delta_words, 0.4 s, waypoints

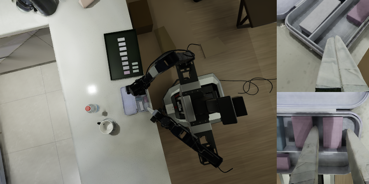R -9 1214 129, -26 96 -6, -21 0 98, 30. L 79 1213 -17, -71 41 57, 63 0 78, 0. Camera 1234, 0 100 9, 100 0 0

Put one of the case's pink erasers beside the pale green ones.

R down 4 tipaway 0 close 16 L right 4 down 8 near 2 tipnear 1 tipright 1
